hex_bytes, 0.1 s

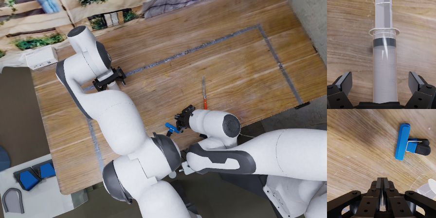R 64 910 156, -44 87 23, -48 0 -88, 2. L -226 924 295, 21 92 -32, -85 0 -53, 75. Camera 1027, 0 98 21, 100 0 0

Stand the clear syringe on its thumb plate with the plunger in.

800800800800800800FAB7F58108B58008008001ED
